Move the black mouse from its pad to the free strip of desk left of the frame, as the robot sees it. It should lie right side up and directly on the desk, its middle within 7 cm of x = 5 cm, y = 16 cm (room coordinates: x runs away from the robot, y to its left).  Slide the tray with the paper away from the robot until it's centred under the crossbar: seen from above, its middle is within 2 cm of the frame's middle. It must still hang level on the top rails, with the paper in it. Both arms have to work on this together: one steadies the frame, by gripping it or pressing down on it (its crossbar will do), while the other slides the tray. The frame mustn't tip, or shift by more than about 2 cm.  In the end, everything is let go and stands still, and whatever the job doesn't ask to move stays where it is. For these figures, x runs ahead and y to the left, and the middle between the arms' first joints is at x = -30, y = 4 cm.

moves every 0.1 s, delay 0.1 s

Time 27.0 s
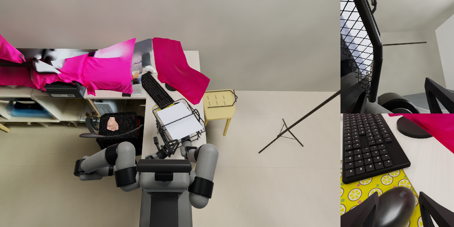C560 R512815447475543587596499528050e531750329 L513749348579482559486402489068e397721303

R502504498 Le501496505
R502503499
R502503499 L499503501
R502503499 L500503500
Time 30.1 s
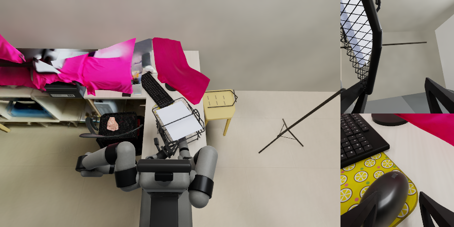C560 R520818435497543590600500503050e527759315 L514752347578481559485402489068e399720307

R504501491500503500500e490504488
R501496495e489504489
R500497496500501501500
R498494499502500500530
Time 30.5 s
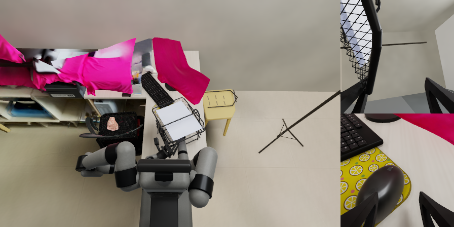C560 R522819432501543590600499499050e525761311 L514752348578481559485402489068e399720307

R496494500502500500530 Le501496505
R496496499501501500518 Le501496506
R495494500e490500497
R494493501e489499497
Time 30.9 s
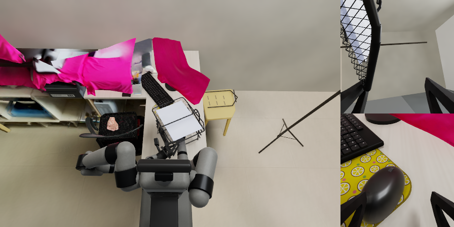C560 R521818432501542591600500499079e524761310 L514753347579482559485402489068e399719308

R494494501501500501500
R498497500
hold
hold
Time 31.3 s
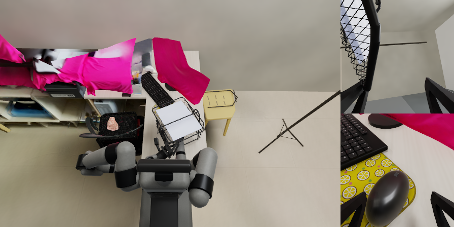C560 R519815432501541591600500499079e521761309 L514752347578481559485402489068e399719309

hold
hold
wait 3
Re514501502
Re529501505
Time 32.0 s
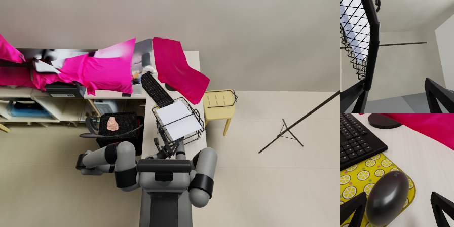C560 R519815432501541591600500498079e521761309 L514752348578481559485402489068e399719309

R503500500e537498510
R505501500e511500503
R502502499e513499504
R498503497e501500499
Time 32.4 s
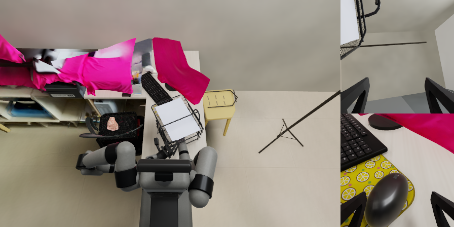C560 R519815432501541591600500499079e529761311 L514752347578481559485402489068e399719309

Re514499504
R504500500e499500500
Re510499504
Re495500499
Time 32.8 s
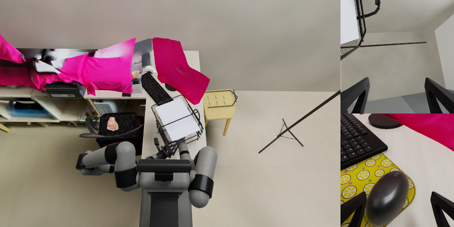C560 R519815432501541591600500499079e530761311 L514752347578481559485402489068e399719309

Re507499502
Re494501498
Re507499502
Re493500499
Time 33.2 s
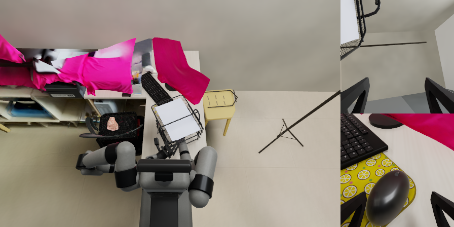C560 R519815432501541591600500499079e530761311 L514752347578481559485402489068e399719309

Re506499503
Re493500499
Re506499502
Re494500499
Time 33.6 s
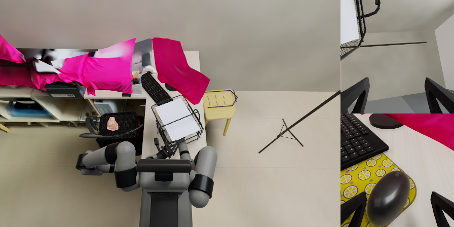C560 R519815432501541591600500499079e530761311 L514752347578481559485402489068e399719309

Re507499503
Re493500499
Re506499502
Re493500498
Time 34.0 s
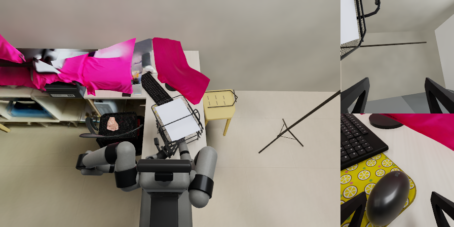C560 R519815432501541591600500499079e530761311 L514752347578481559485402489068e399719309

Re506499503
Re493500499
Re506499503
Re493500499
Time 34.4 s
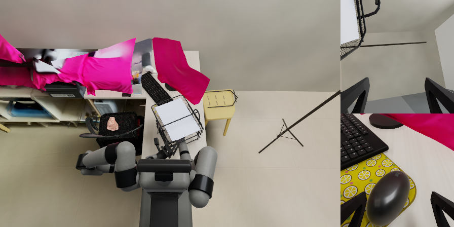C560 R519815432501541591600499499079e530761311 L514752347578481559485402489068e399719309

Re506499503
Re493500499
Re507499503
Re493500499
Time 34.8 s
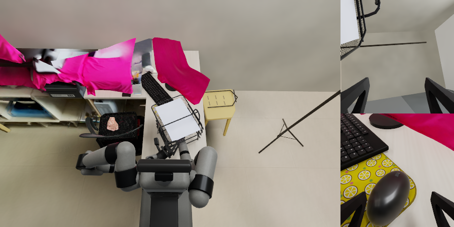C560 R519815432501541591600500499079e530761311 L514752347578481559485402489068e399719309

Re506499502
Re493500498
Re506499503
Re494500499
